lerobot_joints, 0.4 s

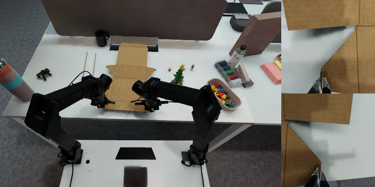R joints 48 104 73 -59 14 47, 248 -86 51, 15 -14 -98, 0 -99 15, 2. L joints -26 88 57 -51 -12 -17, 266 206 51, 18 14 -97, -14 -98 -16, 2. Camera -182 -1 871, 54 -2 -84, 0 -100 3
{"right_j1.pos": 48.0, "right_j2.pos": 104.4, "right_j3.pos": 73.2, "right_j4.pos": -58.9, "right_j5.pos": 13.8, "right_j6.pos": 46.8, "right_grip.pos": 3, "left_j1.pos": -26.3, "left_j2.pos": 87.7, "left_j3.pos": 57.0, "left_j4.pos": -51.3, "left_j5.pos": -12.0, "left_j6.pos": -16.5, "left_grip.pos": 3}

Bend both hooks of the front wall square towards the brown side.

{"right_j1.pos": 51.1, "right_j2.pos": 108.8, "right_j3.pos": 78.7, "right_j4.pos": -62.8, "right_j5.pos": 15.9, "right_j6.pos": 48.7, "right_grip.pos": 0, "left_j1.pos": -24.4, "left_j2.pos": 86.8, "left_j3.pos": 55.9, "left_j4.pos": -51.6, "left_j5.pos": -13.5, "left_j6.pos": -13.4, "left_grip.pos": 0}
